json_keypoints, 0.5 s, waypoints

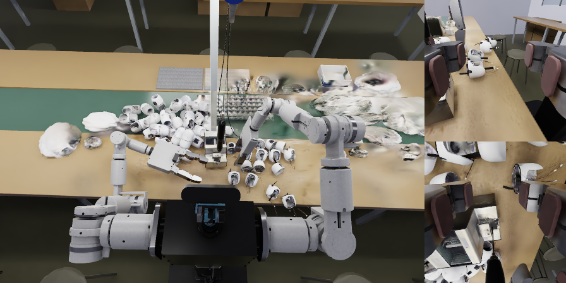R 496 -151 134, -6 19 -98, -99 8 7, 83. L 384 40 182, -26 -95 -20, -96 26 0, 102. Camera -190 8 1415, 52 -1 -85, 2 -100 2
{"right": {"points": [502.9, -174.3, 251.4, 547.0, -155.3, 129.9, 444.8, -147.3, 137.6]}, "left": {"points": [415.4, 153.6, 205.4, 325.5, 56.3, 181.7, 443.1, 24.0, 181.9]}}

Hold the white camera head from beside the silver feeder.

{"right": {"points": [592.1, -174.9, 252.1, 651.8, -163.1, 136.6, 551.3, -142.4, 132.4]}, "left": {"points": [415.5, 153.7, 205.4, 325.6, 56.3, 181.7, 443.2, 24.1, 181.9]}}
